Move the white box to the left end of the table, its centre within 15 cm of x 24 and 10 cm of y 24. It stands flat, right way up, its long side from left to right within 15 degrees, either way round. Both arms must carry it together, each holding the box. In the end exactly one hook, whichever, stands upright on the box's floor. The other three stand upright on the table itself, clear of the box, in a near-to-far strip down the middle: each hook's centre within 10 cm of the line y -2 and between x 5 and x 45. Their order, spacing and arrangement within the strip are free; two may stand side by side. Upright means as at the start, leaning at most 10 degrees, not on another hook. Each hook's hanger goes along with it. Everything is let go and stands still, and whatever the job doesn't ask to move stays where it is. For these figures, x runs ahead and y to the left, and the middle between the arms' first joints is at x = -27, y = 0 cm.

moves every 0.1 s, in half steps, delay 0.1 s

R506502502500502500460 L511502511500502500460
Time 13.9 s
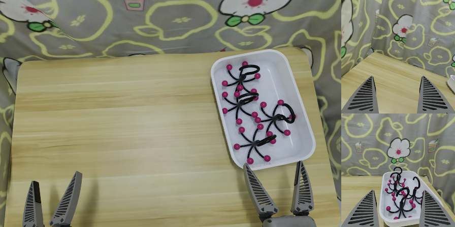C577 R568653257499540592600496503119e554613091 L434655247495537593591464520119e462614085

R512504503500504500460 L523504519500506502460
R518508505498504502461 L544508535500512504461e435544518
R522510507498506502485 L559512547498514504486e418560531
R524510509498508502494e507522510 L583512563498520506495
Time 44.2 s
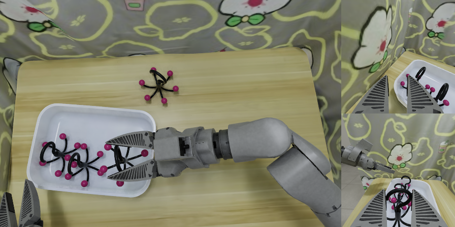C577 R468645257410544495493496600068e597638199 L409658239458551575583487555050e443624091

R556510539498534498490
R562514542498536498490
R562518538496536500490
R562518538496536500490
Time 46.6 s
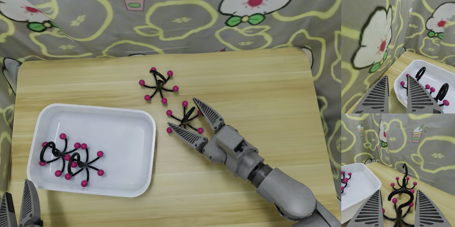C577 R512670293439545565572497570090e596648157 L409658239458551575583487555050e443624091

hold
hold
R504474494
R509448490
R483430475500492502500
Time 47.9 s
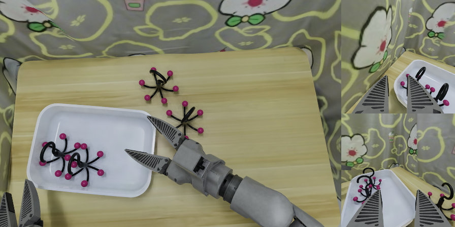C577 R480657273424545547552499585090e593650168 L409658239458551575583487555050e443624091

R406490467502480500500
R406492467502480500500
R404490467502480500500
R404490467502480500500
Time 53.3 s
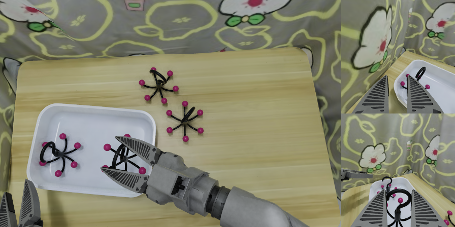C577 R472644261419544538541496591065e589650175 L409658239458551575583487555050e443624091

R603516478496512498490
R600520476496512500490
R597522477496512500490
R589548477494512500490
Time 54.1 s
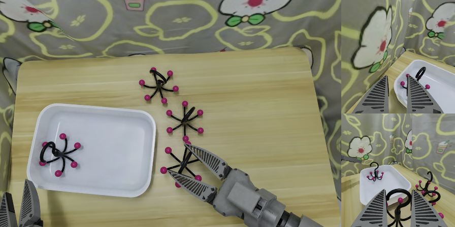C577 R508657259426544551556496583065e604640137 L409658239458551575583487555050e443624091

R502572494
R500548494
R500530494
R500516494500500500527
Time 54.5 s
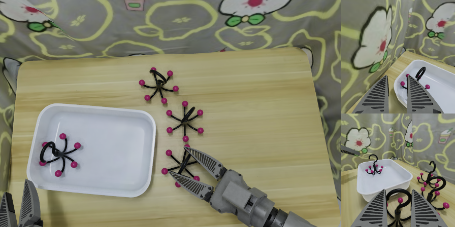C577 R509668259426544551556497583065e602639133 L409658239458551575583487555050e443624091

R500510494500500500527
R498508494498498500524
R498508496498498500505
R498506496
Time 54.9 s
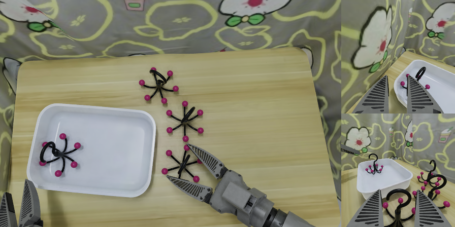C577 R509670258426544551556497583090e602639132 L409658239458551575583487555050e443624091

R498504496
R498504496
R498504498
hold
hold
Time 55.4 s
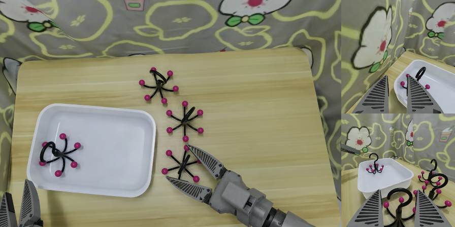C577 R509670258426544551555498583090e602639132 L409658239458551575583487555050e443624091

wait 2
R506472496
R512442493
R523418479
R534412468
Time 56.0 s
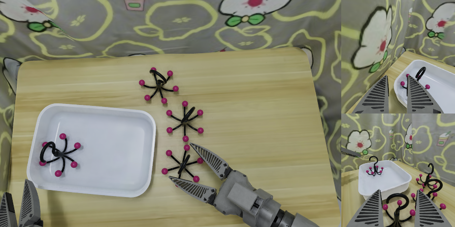C577 R512662258426544551556497583090e603638132 L409658239458551575583487555050e443624091

R532436466
R528460468
R515482479
R501496490
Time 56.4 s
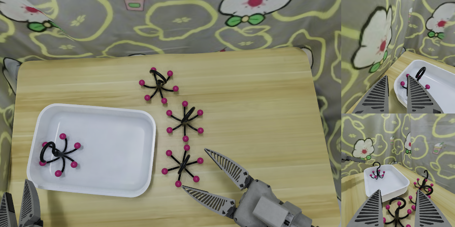C577 R518650253426544551555496583090e605635129 L409658239458551575583487555050e443624091

R496500496
R498498496
R498498496
R496498496
hold
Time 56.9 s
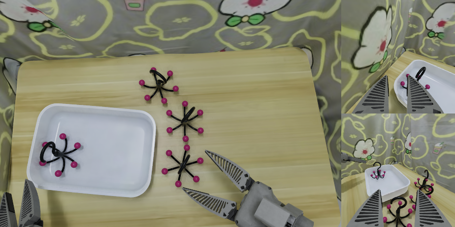C577 R518650252426544551555497583090e605635128 L409658239458551575583487555050e443624091

hold
hold
hold
hold
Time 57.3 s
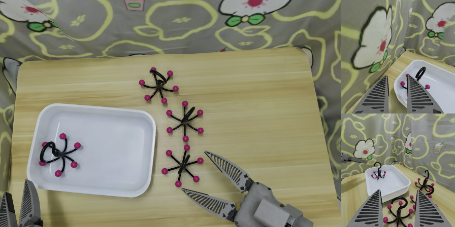C577 R518650252426544550555498583090e605635128 L409658239458551575583487555050e443624091

hold
hold
hold
hold
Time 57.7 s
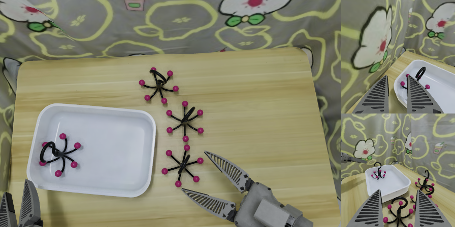C577 R518650252426544550555498583090e605635128 L409658239458551575583487555050e443624091

hold
hold
hold
hold
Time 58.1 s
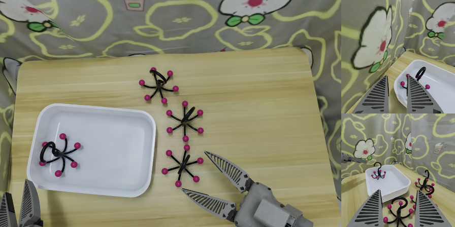C577 R518650252426544550555498583090e605635128 L409658239458551575583487555050e443624091

done
